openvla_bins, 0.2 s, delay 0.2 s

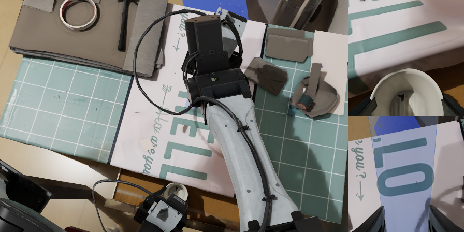R 82 -132 731, 13 -40 91, 93 36 2, 42. L 3 178 776, 46 -62 63, 85 52 -11, 51. Camera 767, 0 -24 -97

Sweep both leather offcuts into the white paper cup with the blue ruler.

128 129 129 127 128 128 79 128 126 128 129 128 128 130
